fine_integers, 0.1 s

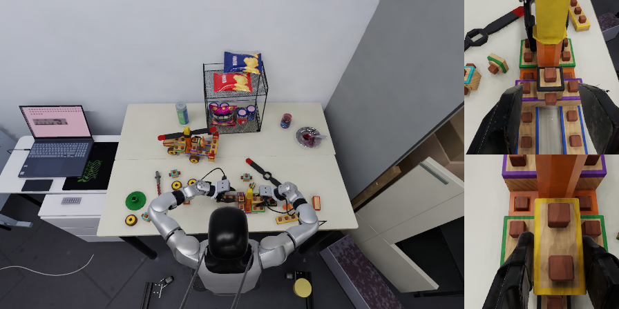R 282 -140 50, -3 70 -71, 100 4 -1, 31. L 281 -19 117, 2 -86 -51, -100 -2 -1, 45. Camera -157 8 1169, 53 -2 -85, -1 -100 2
28207,-14039,5033,-17300,-17832,-6980,3120,28056,-1948,11744,16030,-15844,9257,4512

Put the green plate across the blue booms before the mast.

27615,-14221,3850,-17618,-17607,-6647,0,27691,-738,11803,16026,-15863,9263,4534
